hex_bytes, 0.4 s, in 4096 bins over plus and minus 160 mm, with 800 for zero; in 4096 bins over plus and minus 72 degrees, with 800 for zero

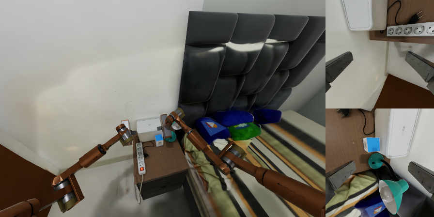R 10 654 559, -12 86 49, -21 -51 83, 84. L -245 653 498, -12 86 49, 21 51 -84, 84. Base. Camera 938, 0 62 78, 100 -1 0

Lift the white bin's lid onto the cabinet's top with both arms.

80080080080080080000A8008008008008008000068F78097FC
